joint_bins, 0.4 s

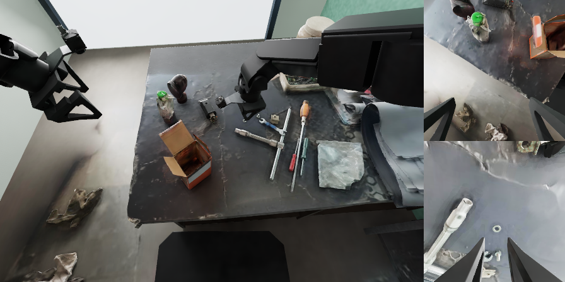R joints -72 12 105 -50 -48 53 44, 616 -81 40, 0 -1 -100, 97 25 0, 28. L joints 90 -73 -104 107 81 -20 -51, 500 299 244, 24 -34 -91, -82 -57 0, 91. Torso joints 63. Base. Camera 217 27 548, 50 1 -86, 0 -100 -2

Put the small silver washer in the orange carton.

129 125 129 131 134 129 118 74 128 128 128 128 128 128 128 235 128 128 128 128
